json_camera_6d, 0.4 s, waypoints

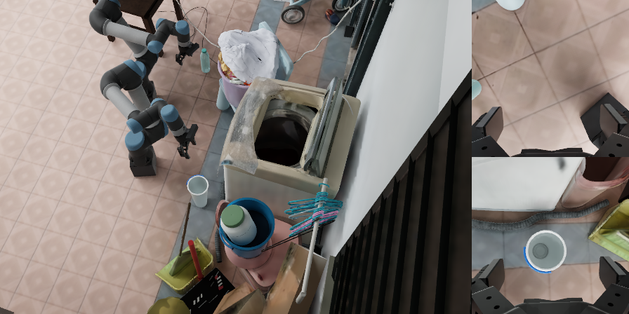R -228 -32 2352, 30 62 73, -29 78 -55, 85. L -308 -602 2842, -3 46 89, -63 68 -38, 85. Camera 2698, 0 -46 -89
{"right": {"position": [-0.228, -0.032, 2.352], "rotation": [0.909, 0.053, -0.414, -0.295, 0.784, -0.547], "gripper": 0.085}, "left": {"position": [-0.308, -0.602, 2.842], "rotation": [0.774, 0.570, -0.273, -0.632, 0.677, -0.377], "gripper": 0.085}}

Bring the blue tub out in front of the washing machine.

{"right": {"position": [-0.193, 0.043, 2.217], "rotation": [0.860, -0.227, -0.457, -0.152, 0.740, -0.655], "gripper": 0.085}, "left": {"position": [-0.308, -0.601, 2.842], "rotation": [0.774, 0.571, -0.273, -0.632, 0.677, -0.377], "gripper": 0.085}}
